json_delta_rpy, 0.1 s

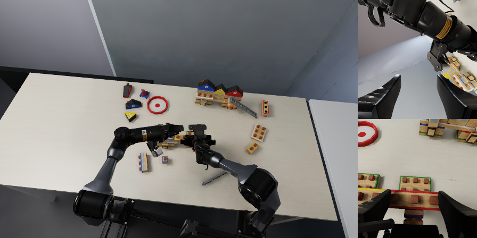R 353 -22 114, 71 5 -70, 7 -100 1, 77. L 278 70 302, 36 -92 -17, 24 27 -93, 56. Camera -120 43 1056, 51 3 -86, 10 -99 3

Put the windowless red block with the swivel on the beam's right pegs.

{"right": {"position": {"x": -0.1, "y": -0.1, "z": 0.6}, "rotation": {"roll": 0.4, "pitch": 0.0, "yaw": -0.3}, "grip": 0.68}, "left": {"grip": 0.58}}
